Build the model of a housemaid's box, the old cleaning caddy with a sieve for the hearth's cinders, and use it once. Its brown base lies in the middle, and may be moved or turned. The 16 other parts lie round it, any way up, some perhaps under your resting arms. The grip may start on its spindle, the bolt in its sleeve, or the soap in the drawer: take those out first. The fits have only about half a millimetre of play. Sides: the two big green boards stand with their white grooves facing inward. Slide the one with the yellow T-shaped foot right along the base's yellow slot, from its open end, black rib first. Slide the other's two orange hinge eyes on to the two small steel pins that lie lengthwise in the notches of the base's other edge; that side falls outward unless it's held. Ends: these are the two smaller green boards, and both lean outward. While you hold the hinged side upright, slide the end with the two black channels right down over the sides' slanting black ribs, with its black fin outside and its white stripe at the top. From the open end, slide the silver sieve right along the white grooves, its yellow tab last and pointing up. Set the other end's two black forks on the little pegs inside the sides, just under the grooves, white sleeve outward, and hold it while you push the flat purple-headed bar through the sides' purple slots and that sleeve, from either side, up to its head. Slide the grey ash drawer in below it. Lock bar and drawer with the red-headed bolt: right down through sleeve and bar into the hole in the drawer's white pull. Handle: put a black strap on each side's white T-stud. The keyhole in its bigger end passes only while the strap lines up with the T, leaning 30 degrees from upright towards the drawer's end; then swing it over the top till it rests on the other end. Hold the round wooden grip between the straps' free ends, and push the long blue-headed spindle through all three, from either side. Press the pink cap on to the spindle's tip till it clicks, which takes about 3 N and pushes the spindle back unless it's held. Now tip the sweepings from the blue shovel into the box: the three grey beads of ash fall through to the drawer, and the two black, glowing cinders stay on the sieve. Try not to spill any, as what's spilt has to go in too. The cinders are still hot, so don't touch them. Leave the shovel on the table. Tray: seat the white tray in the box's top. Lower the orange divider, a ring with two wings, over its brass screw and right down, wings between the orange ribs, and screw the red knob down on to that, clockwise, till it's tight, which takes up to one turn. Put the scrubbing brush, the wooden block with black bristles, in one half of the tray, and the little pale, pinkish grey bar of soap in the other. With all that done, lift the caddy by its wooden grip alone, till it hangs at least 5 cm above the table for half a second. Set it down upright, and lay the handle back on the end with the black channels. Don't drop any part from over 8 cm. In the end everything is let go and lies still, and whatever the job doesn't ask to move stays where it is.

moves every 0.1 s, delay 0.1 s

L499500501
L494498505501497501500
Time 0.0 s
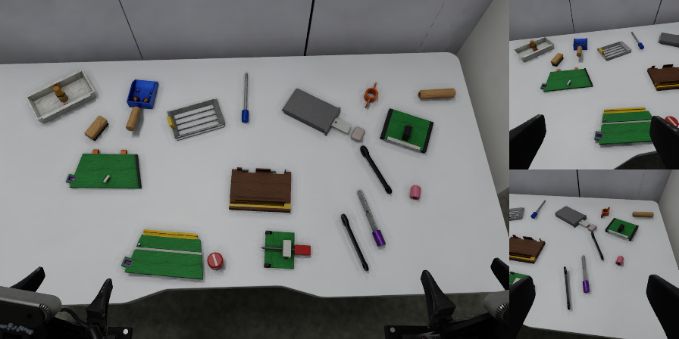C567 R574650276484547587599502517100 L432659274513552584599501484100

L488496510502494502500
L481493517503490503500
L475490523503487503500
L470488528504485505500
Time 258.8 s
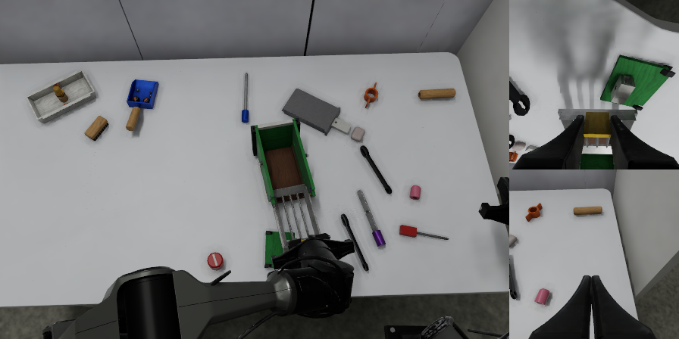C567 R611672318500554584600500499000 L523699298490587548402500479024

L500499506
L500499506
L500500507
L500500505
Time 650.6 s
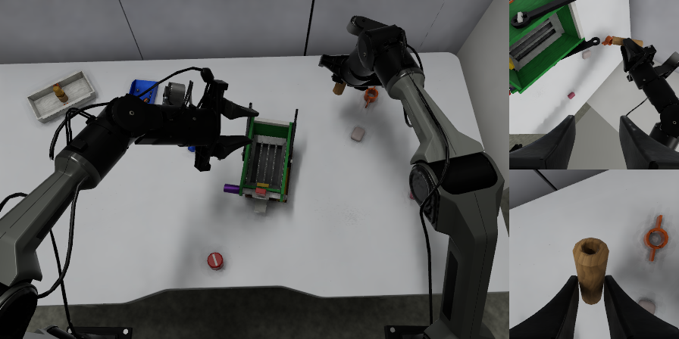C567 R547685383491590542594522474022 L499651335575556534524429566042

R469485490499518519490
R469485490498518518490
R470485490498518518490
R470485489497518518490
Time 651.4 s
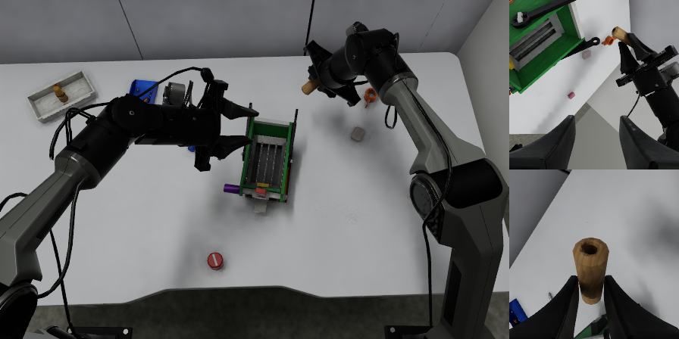C567 R531679377477587542561547436022 L499651335575556534524429566042

R472484487495518518490
R472484487494517518490
R473484487494517518490
R474484487494517518490
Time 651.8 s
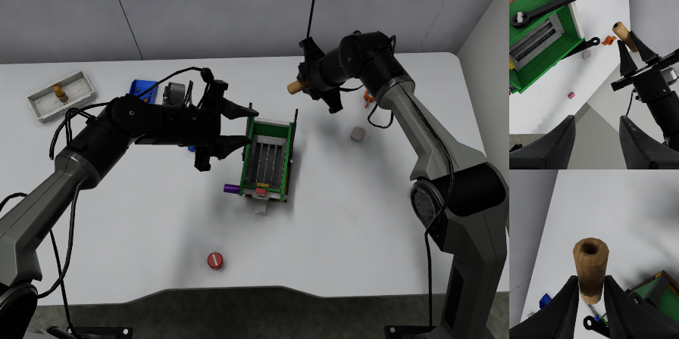C567 R525676373471586542541551424022 L499651335575556534524429566042

R474483486493517518490
R474483486493517518490
R475483485492517518490
R475483485491516518490
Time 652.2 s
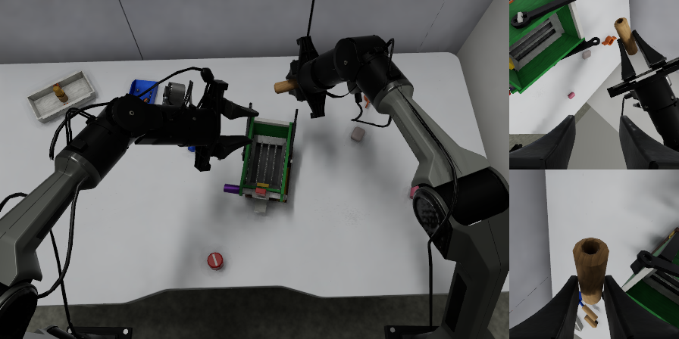C567 R518672370465584541517549414022 L499651335575556534524429566042

R475484485491516518490
R476486485490516517490
R481497488493512513490
R486505492496508509490
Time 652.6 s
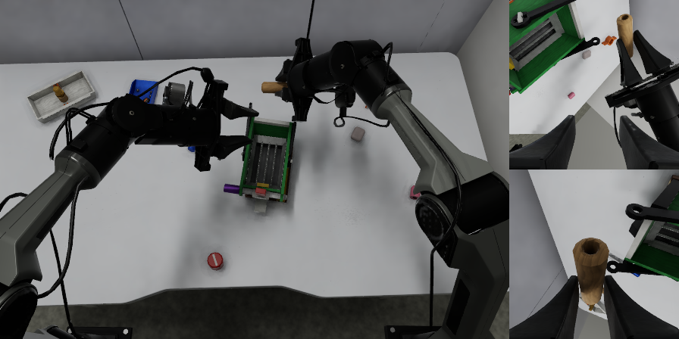C567 R512669366459582539493541409022 L499651335575556534524429566042

R491510495498504506490
R492509497499503504490
R493506497499502504490
R493506497499502503490
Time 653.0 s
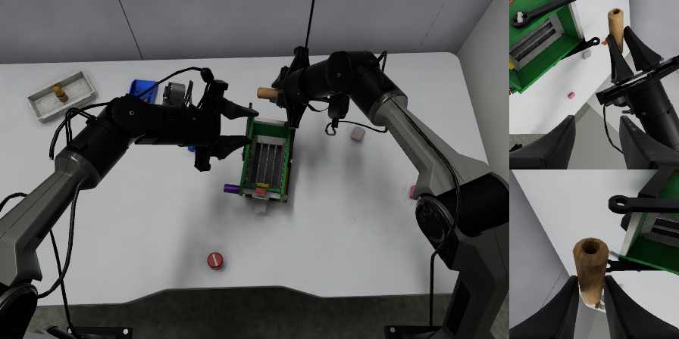C567 R510672364457581539486537408022 L499651335575556534524429566042

R493507497499501503490
R493508497499501503490
R493509497499501503490
R494507497
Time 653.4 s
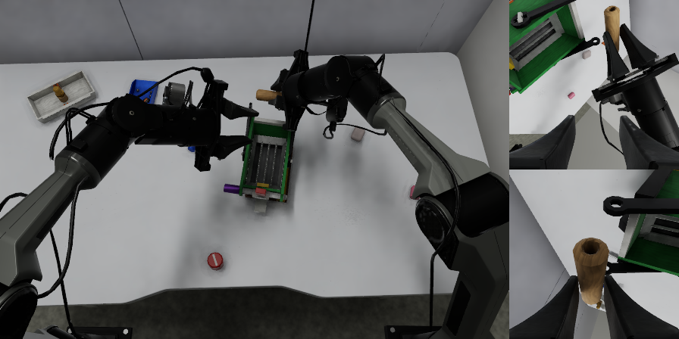C567 R510674364456581540484536408022 L499651335575556534524429566042

R494505497
R495503497
R495502497
R495502497
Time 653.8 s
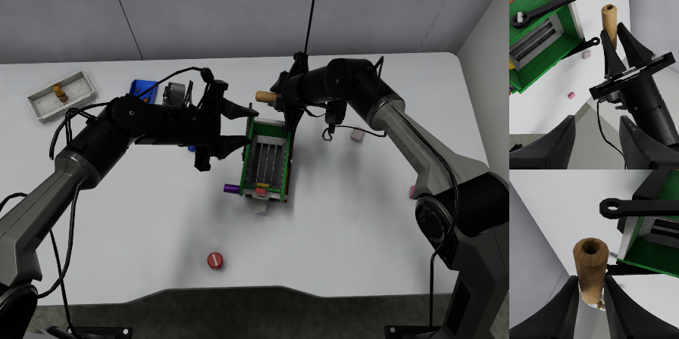C567 R510675364456580540483536408022 L499651335575556534524429566042

R495502498
R495502498
R495502497
R495502498
R495502498
R495501498
R495501497
R495501498
R495502498
R495502498
R495501498
R495501497
R495501498
R495501498
R495501498
R495501498
R495502497
R495502498
R497502498
R498501499
R498501499
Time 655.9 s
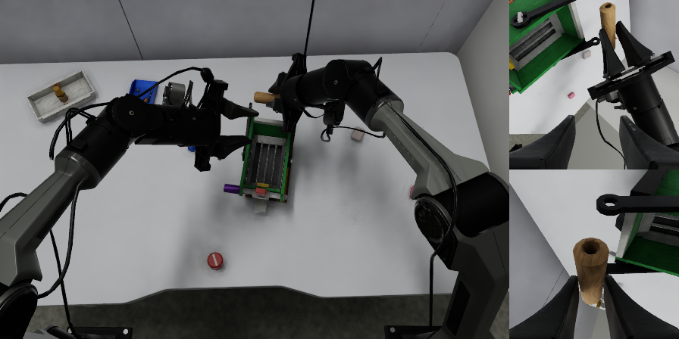C567 R509675364455580539483536408022 L499651335575556534524429566042

R498501499
R498501499
R498501499
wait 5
R501505500
R501509501
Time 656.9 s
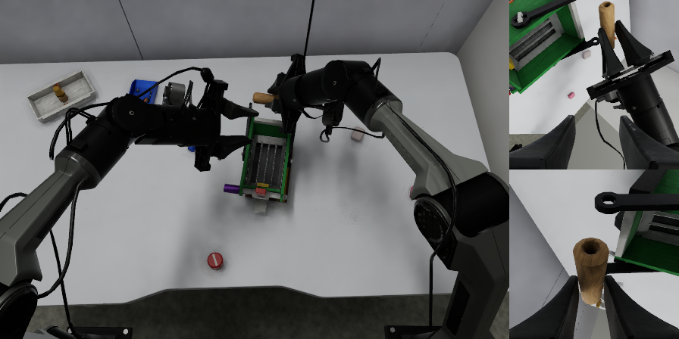C567 R508676363455580539483536408022 L499651335575556534524429566042

R501512501501499500490
R501513502
R501509502
R502507502
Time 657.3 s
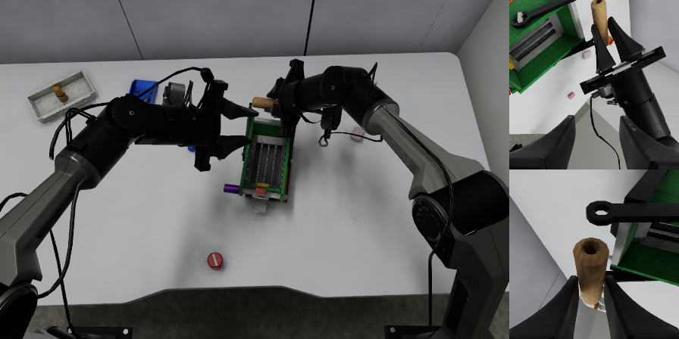C567 R508680363454580539484536408022 L499651335575556534524429566042

R503507502
R503507502
R503508502
R503508502
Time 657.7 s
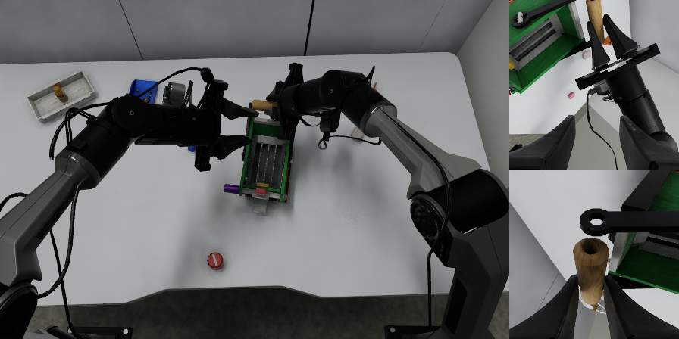C567 R508682363454580539484536408022 L499651335575556534524429566042

R503508503
R503506503
R504503502
R504501502
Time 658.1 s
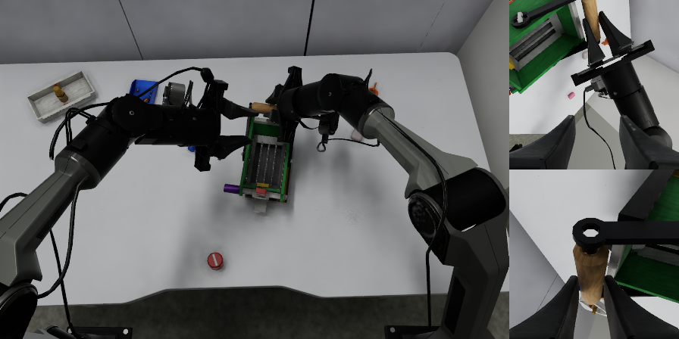C567 R508684363454580539485536408022 L499651335575556534524429566042

R504500502
R503499502
R503499502
R503499502
R504499502
R504499503
R503499502
R502499502
R502499501
R502499502
R502499502
R502499501
R502499501
R502499502
R503499502
R503499502
R502499502
R502500502
R502499502
R502499502
R502499502
R502499502
R502499502
R502499502
R502499502
R501499502
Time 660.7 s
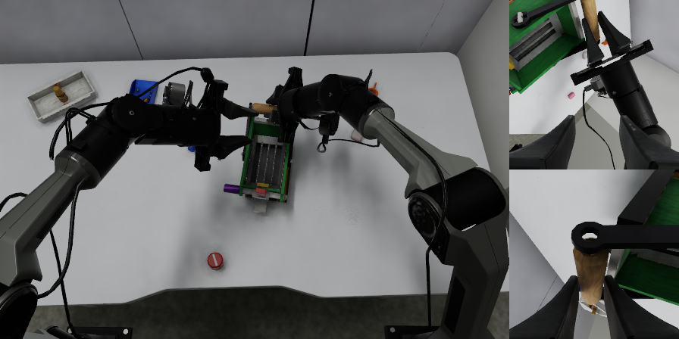C567 R508685363454580539485536408022 L499651335575556534524429566042

hold
hold
hold
hold
R500499500
R500498499
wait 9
R501499500
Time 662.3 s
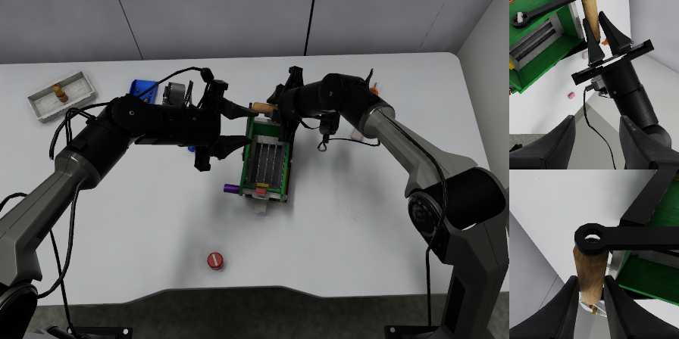C567 R508685363454580539485536408022 L499651335575556534524429566042

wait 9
R500502500
R500503500
R500504499499500499490
R500505499
R500504500
R500504500
R500504500
R499504499
R499504499
R499504500
R500504500
R500504500
R499504499
R499504499
R499504500
R500504500
R500504500
R499504499
R499504500
R499504499
R500504500
R500504500
R499504500
R499504500
R499504500
R500504500
R499504500
R499504500
R499504500
R500504500
R499504500
R499504500
R499504500
R500504500
R499504500
R500503500
R500503500
R500502500
R499502500
R499502500
R499502500
R500502500
R500502500
R500502500
R499502500
R499502500
R498502499
